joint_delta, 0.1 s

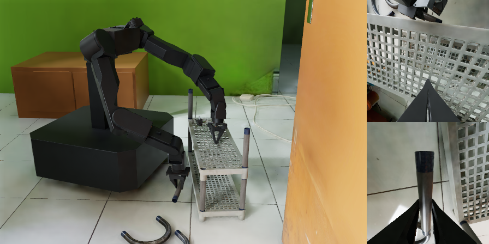R joints -31 22 49 -51 23 59 18, 399 -217 85, 4 8 -100, 99 13 5, 23. L joints 65 0 -91 45 -29 -55 19, 521 -41 263, 5 -31 -95, -56 78 -28, 0. Camera 946 -1666 972, -32 88 -34, 94 34 0

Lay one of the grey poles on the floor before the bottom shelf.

R477459538590537481471477 L486498498501501499494500
